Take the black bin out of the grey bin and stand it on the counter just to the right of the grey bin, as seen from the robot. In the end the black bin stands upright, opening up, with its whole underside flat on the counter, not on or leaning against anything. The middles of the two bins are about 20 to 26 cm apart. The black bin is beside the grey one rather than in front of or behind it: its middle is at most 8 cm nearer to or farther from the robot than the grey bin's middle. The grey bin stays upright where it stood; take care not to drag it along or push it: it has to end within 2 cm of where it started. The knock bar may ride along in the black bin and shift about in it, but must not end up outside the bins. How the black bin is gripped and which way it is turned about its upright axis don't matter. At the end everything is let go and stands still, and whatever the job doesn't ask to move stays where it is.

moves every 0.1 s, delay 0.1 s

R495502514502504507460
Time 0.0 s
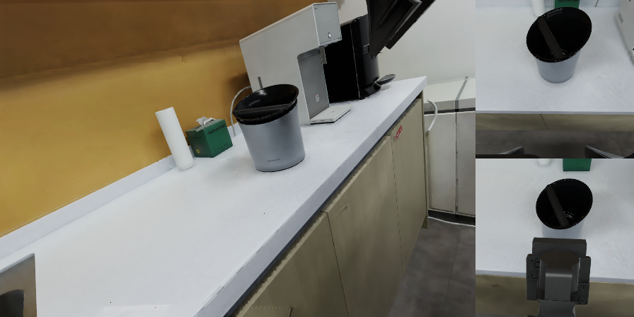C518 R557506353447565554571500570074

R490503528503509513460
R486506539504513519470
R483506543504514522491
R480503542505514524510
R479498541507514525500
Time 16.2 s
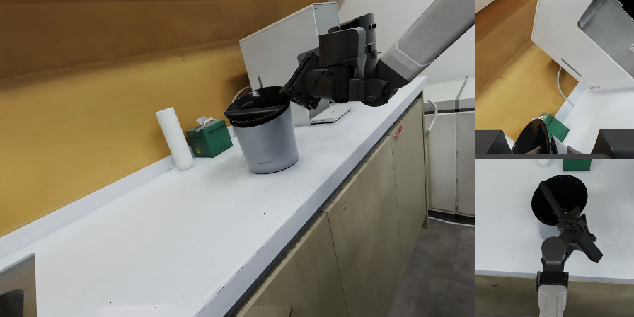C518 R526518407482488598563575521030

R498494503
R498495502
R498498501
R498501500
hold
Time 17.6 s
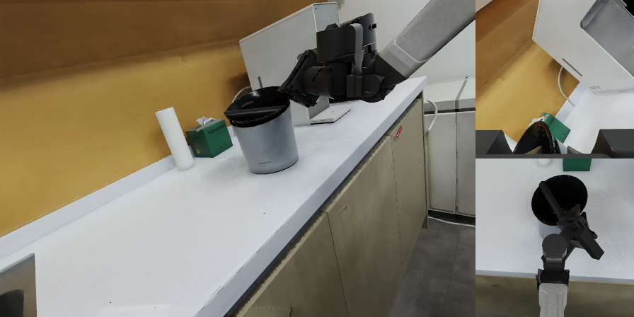C518 R525517408481488598563574521017

R500498499500499500484
R500500498500500500492
R501500499500500500492
R501500499500500500492
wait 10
R502500497500503500492
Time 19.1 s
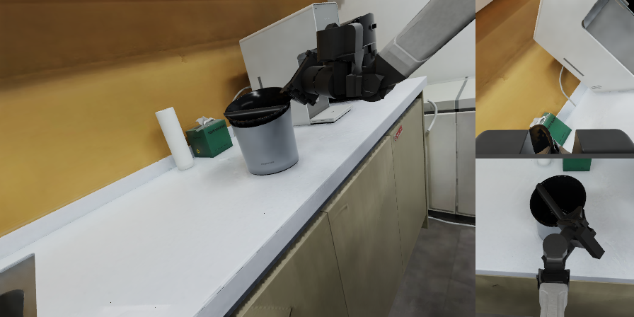C518 R525516408480488597563575522009

R503500496500506500492
R505500493500511500492
R508500491500516500492
R509500488500521500492
R509500488500522500492
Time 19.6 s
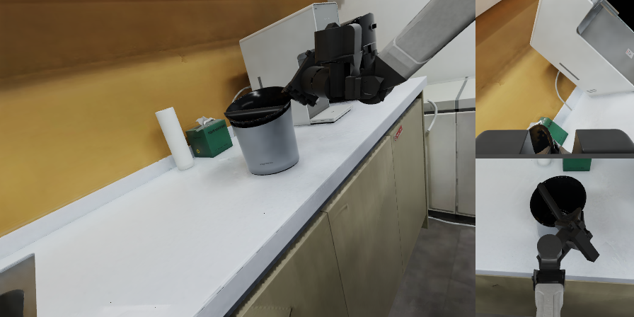C518 R526516406489488599565575516009

R508499492500518500492
R507499495501517500492
R506499498501517501492
R505499497501518501492
R505499496501519501492
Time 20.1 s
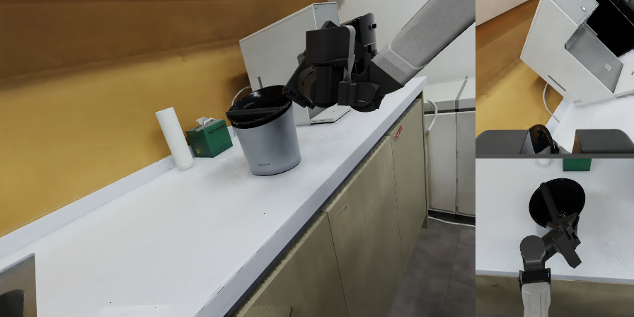C518 R528516401507488599568573504009

R505498496502519501492
R504498498502514502492
R505498500501510502492
R504498502501506502492
R502498503501505502492
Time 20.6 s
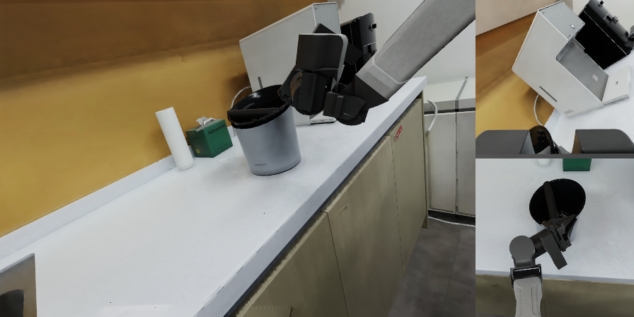C518 R528516399521487597569573495009

R501498503501504502492
R501498503501503502492
R500498503501502502492
R500498502
R500498502
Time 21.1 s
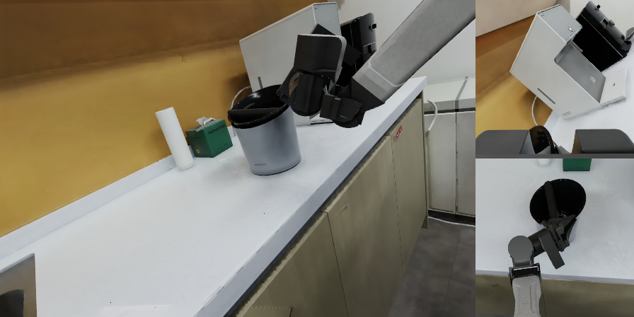C518 R528516399524486596568573493009

R500498501
R500499501
hold
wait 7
R500499501500500501522
R500499501500500501522
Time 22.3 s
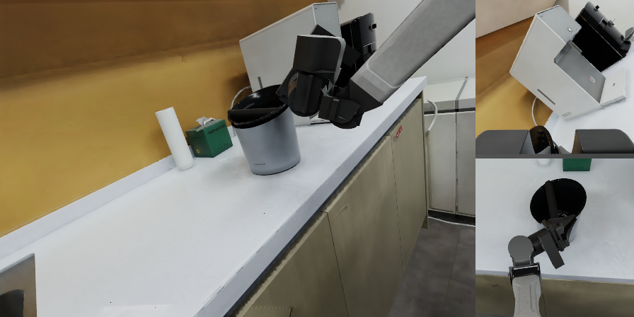C518 R528516399525486596568573493009

R500499501500500500521
hold
R497504497499499497500
R497504497499499497500
R497504497499499497500
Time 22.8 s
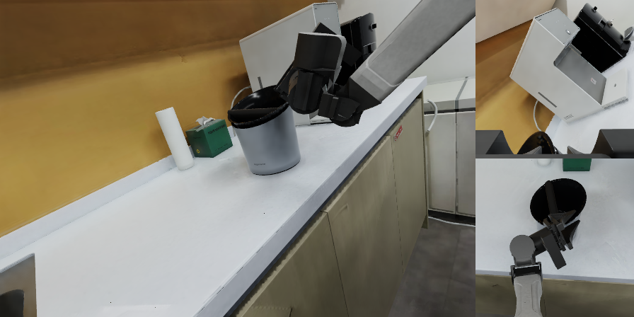C518 R529514400526486596565576493030

R499504498499500497500
R498504502498492498500
R498503506498485498500
R498503504498486498500
R500494506499484501500
R499489506499482502500
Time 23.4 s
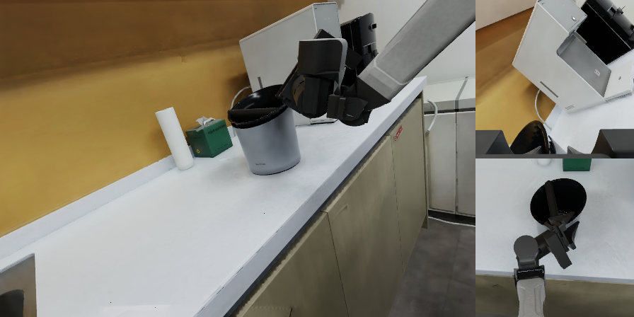C518 R528518402514487598568573500030

R499491504498483502500
R498491503498483502500
R495492502498482502500
R495495499498485501500
R497495497499490501500
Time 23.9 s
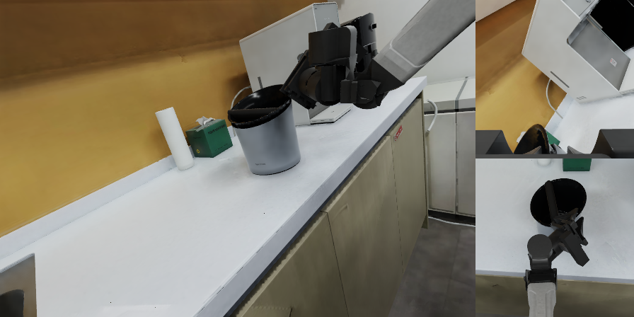C518 R527517405498489599566574510030

R499495495499494501500
R500494494499496501500
R502493495
R503492495
R504492496
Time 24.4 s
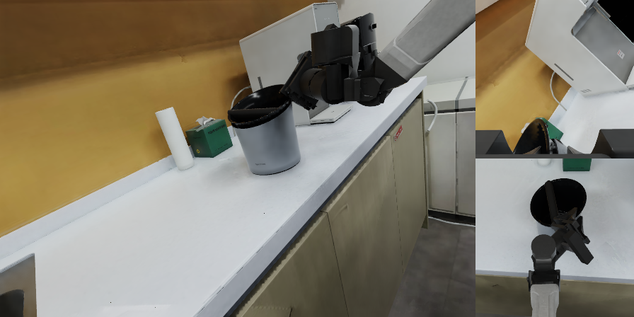C518 R526517404491490599565574513030

R503495498
hold
R501504501
R501505501
R501503501
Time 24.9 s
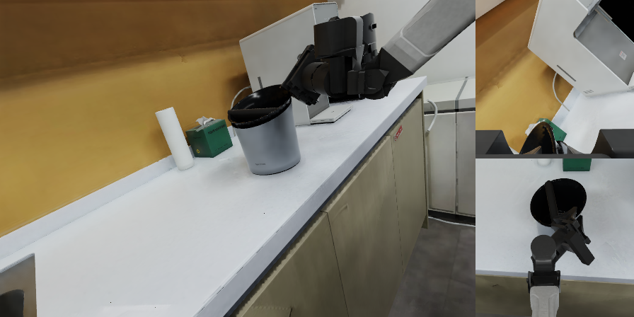C518 R527515403491490599564575514030

R500501501
R500501501
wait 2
R500501501500500500470
R500500501500500500470
R500500501500500500484
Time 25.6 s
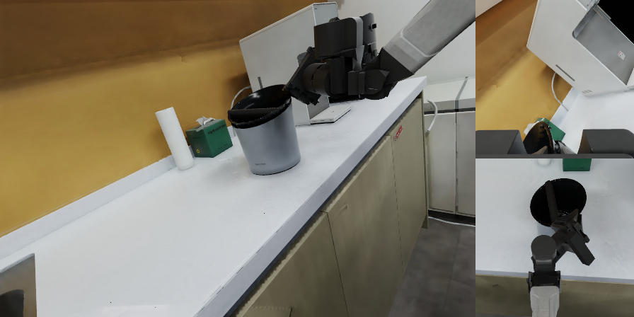C518 R527515404491490599565575514014

R500500501500500500490
R500500501500500500490
R500500501500500500490
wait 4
R500498500
R500496500
R500493500500499501490
R500489500
R500485499500497502490
R501481499500496503490
R501477498500496504490
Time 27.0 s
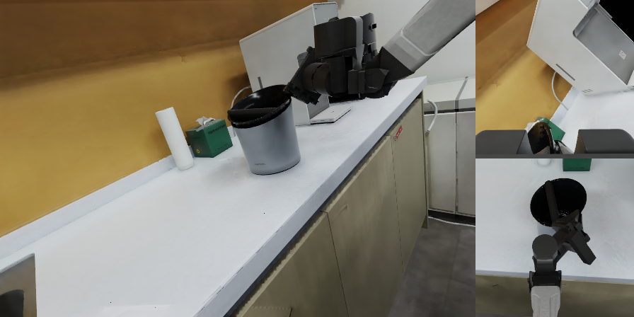C518 R527515404489491599565575514011

R501473497501497505490
R501471496502498505490
R501468496503499506491
R501468497503499506491
R501469497504499507491
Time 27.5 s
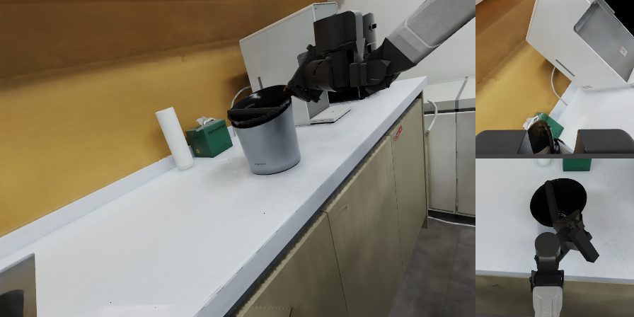C518 R527515404486494599566574513010

R501469497504499507491
R502469497505500508491
R502469497505500508491
R502469497505500508491
R502469497505500507491
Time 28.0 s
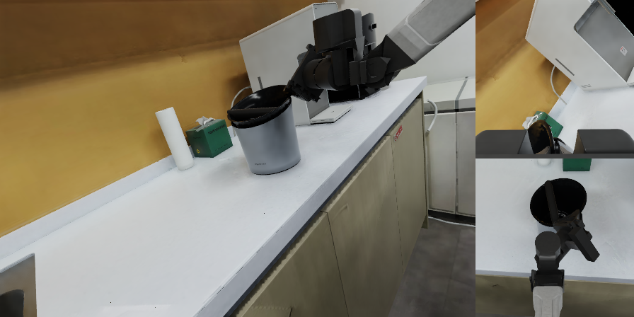C518 R527515404486495599566574513010

R502470497505500507491
R501472497505500507491
R501475498505500507491
R500480498505500507491
R499487499503500505491
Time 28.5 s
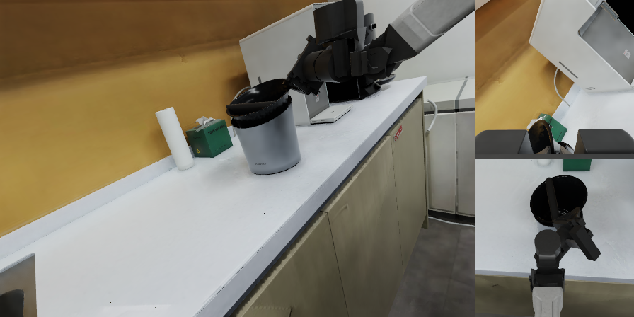C518 R527510403486493599564575515010

R499493500503500504491
R499496500
R499497500
hold
R499503500
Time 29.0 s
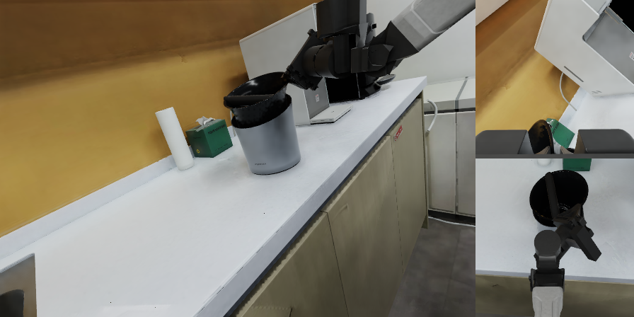C518 R527507403486490598561577517010

R499504500
R499504500
R500505500
R500505501
R500505501
R499505500
R499501500
R500498501499500498491
R501493502499500497491
R502488502499500496491
R501482502499500494491
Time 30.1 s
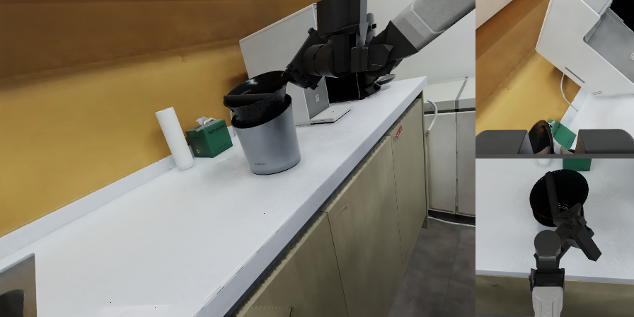C518 R527506404486489598561577517010

R502478502499500493491
R502474502498500490491
R502472501498500488491
R498471501498500486491
R496471500498500485491
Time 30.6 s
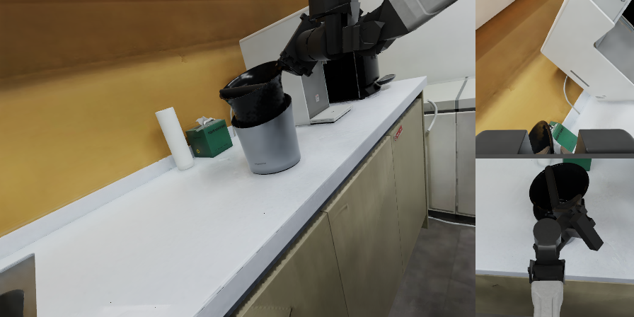C518 R526496405485490598565574517010

R493473499498500485491
R490479499497501484491
R491487501495501485491
R489497502493501485491
R490506504492500485491
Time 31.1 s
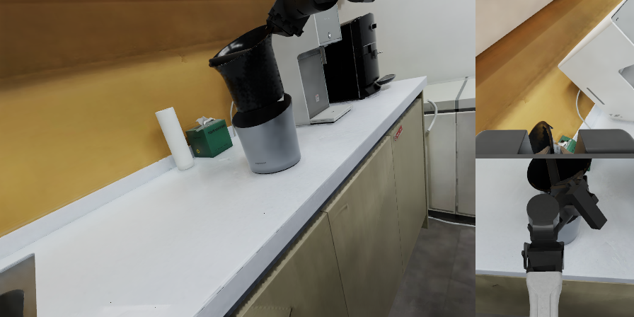C518 R525474404486485598568571520010

R491509505491500485491
R491509504492500486491
R492507504492500487491
R493508503493499488491
R493510502493499489491
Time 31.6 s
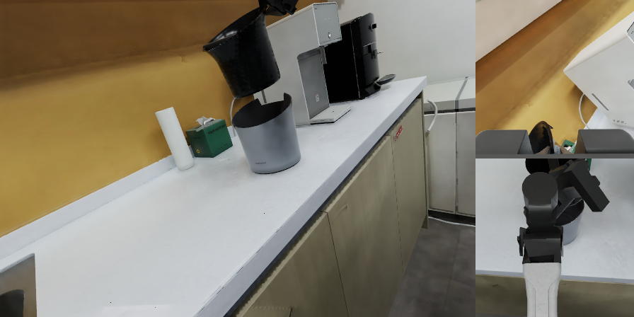C518 R524466405487487598570569519010

R493518502493499489491
R492524503493499489491
R491529504493499489491
R491530505493499489491
R491527504494499490491
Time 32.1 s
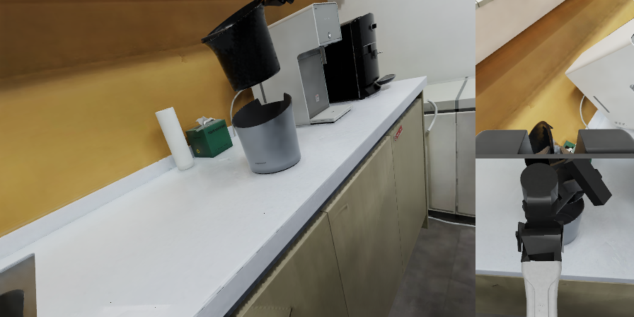C518 R524464405487488598571568518010

R492524503495499491491
R494519502496499493491
R496513501497499495491
R497507500498499497491
hold
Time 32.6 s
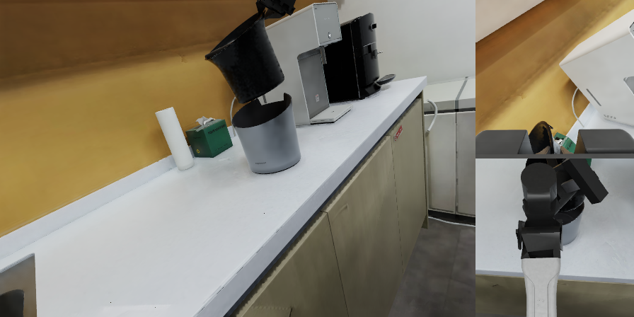C518 R523471406486495599576563514010

R499498499
R500496499
R500496500
R500497500
R501497500
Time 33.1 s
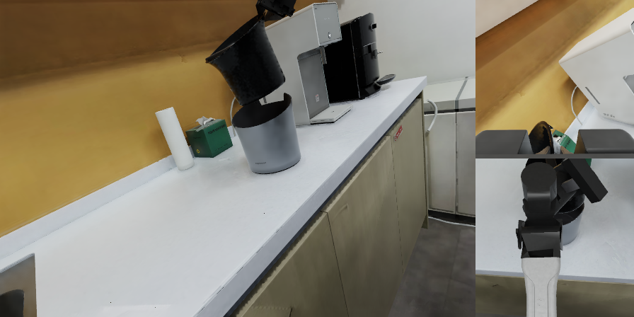C518 R522470405485495599576563515010

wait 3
R505499503501502500491
R510498507
R517497512501505500491
R522496514500506500491
R531495520501509500491
R537494524501511500491
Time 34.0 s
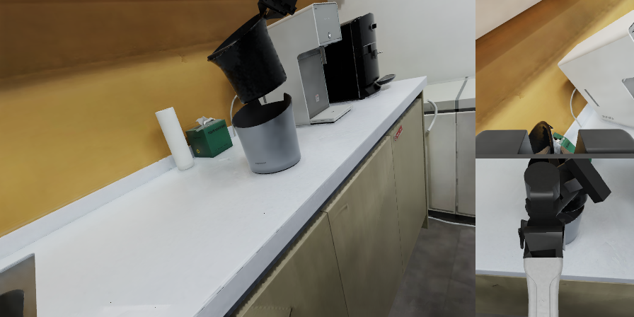C518 R525470407487495599577563514010

R540496526500512500491
R540497526500512500491
R540499526500512500491
R539503526499512499491
R538508526499512499491
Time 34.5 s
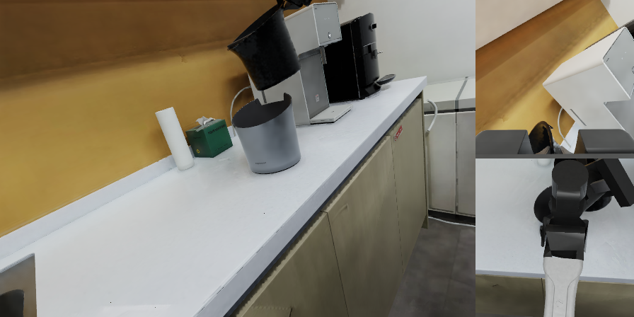C518 R539467417499493600577564505010

R538510526499512499491
R537516525498512499491
R536520525499512499491
R532528524499511499491
R529536523499510499491
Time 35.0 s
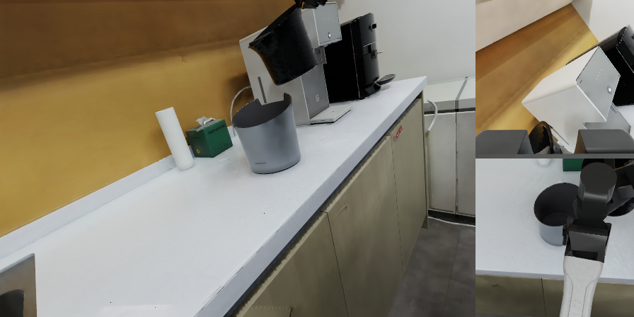C518 R553469425513493599577563495010

R525539518499508499491
R523534513501507501491
R521527508504506502491
R520519504506506504491
R519513500508505504491
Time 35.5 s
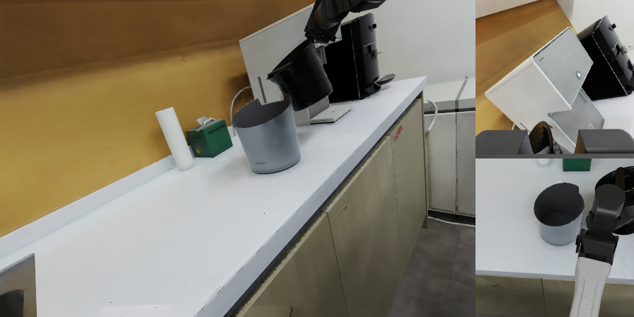C518 R559494434520500598580558483010

R519509498509505505491
R518509496509504505491
R517508495509504505491
R518507494509504506491
R518506493510503508491
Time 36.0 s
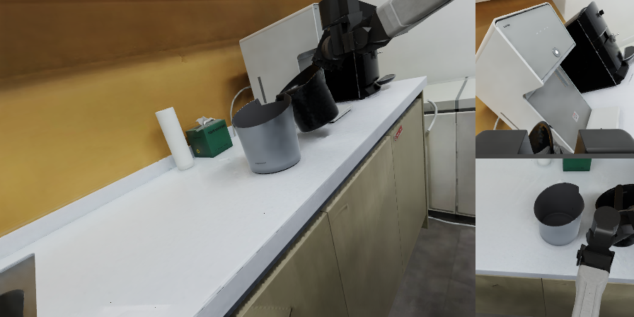C518 R561509434522500598579558482010

R523503491511503511491
R525499490512503514491
R522495490510502512491
R519495491508502511491
R517496491507501510491
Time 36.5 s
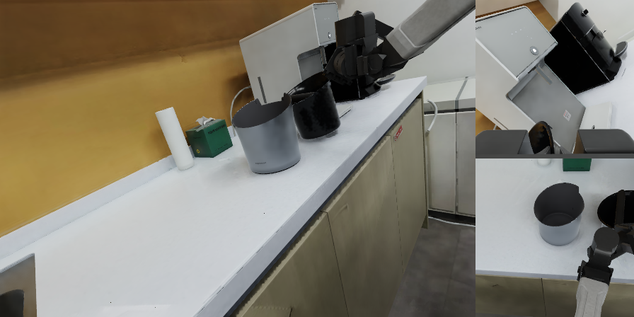C518 R567517433525495597572567485010

R516497491506501509491
R515498491506501508491
R513498492505501507491
R512498492504501506491
R512498493503501505491
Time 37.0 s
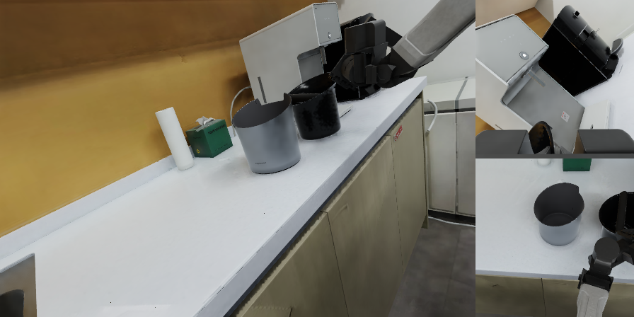C518 R569520431526492596567573488010

R511499494503501504491
R511501494503501504491
R510500494502501503491
R509499495
R508499495
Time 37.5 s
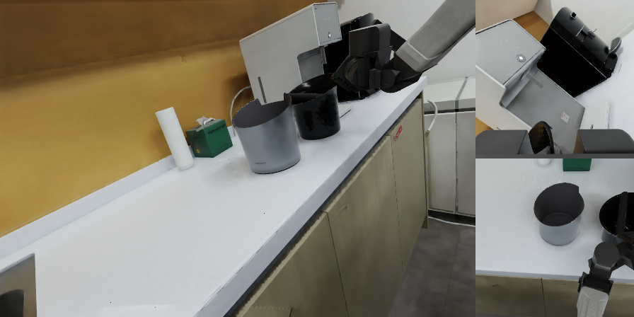C518 R570521431526491596565575489010

R508499495501500501540
R508499496501500501540
R508500496500501501540
R507510497496501498522
R504519498493501496500
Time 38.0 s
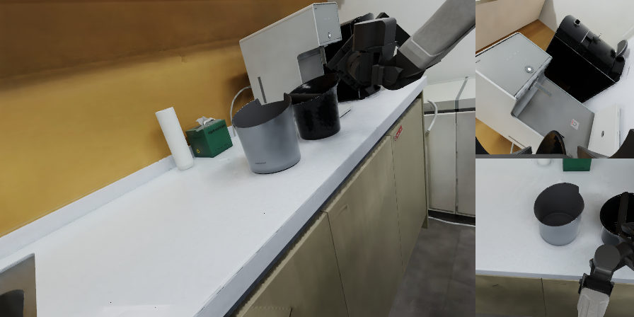C518 R572514430527485595560580495055

R502523500492501495500
R501520501493501495500
R500514501495501496500
R501511501496501497500
R501509501497501498500
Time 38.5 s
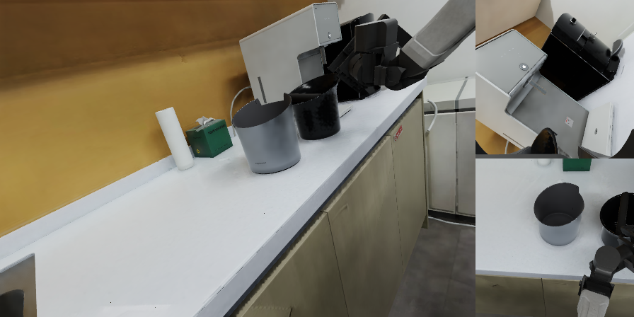C518 R572518429527489596562578492057

R500507501
R500505501
R500503501
R499502501
R499502501
